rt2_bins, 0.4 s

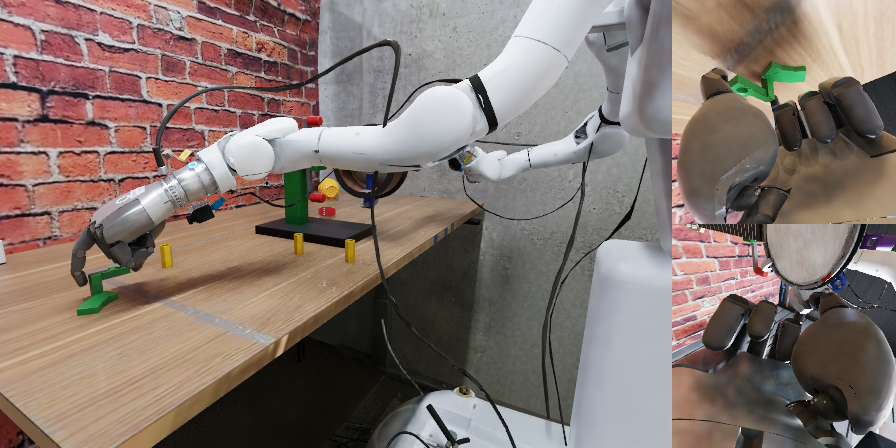R 369 -117 253, 41 86 -31, -57 -3 -82, 10, tips -59 -153 225, -58 -171 225, -30 -140 134, -6 -137 139, 10 -146 127. L 629 523 32, 25 0 -97, 1 100 0, 67, tips -69 133 220, -69 215 219, -28 153 120, -7 157 116, 12 161 110. Camera 28 820 242, 52 -83 -22, -85 -53 0

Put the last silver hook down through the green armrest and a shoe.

0 128 128 128 128 128 128 255 128 128 128 128 128 128 128 128 128 128 128 128 128 128 128 128 128 129 128 128 128 185 130 132 128 130 124 128 128 128 128 128 128 128 128 128 128
